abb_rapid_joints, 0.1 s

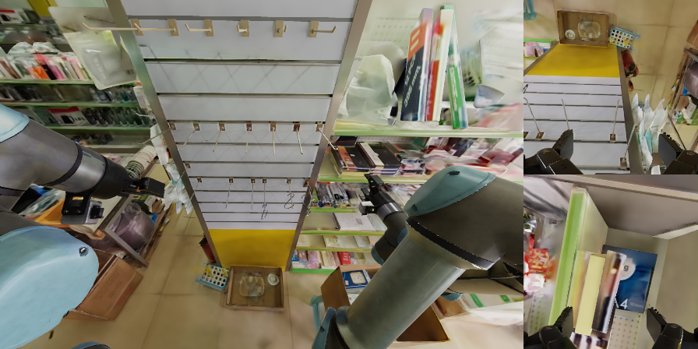R joints 46 -59 128 -240 -48 73, 626 -443 83, 99 -1 -12, 12 18 98, 77. L joints 73 -126 112 -104 -82 -16, 378 337 269, 48 1 -88, -2 100 0, 88. Camera 75 27 615, 74 0 -67, 0 -100 1
T_ROB_R: MoveAbsJ [46.2,-59.0,128.4,-239.6,-47.6,73.1], vmax, fine, tool0;
T_ROB_R: g_MoveTo 77.3;
T_ROB_L: MoveAbsJ [72.6,-126.0,112.3,-104.1,-81.7,-15.7], vmax, fine, tool0;
T_ROB_L: g_MoveTo 87.6;

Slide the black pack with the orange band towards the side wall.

T_ROB_R: MoveAbsJ [47.5,-48.0,120.2,-250.8,-47.8,88.3], vmax, fine, tool0;
T_ROB_R: g_MoveTo 77.6;
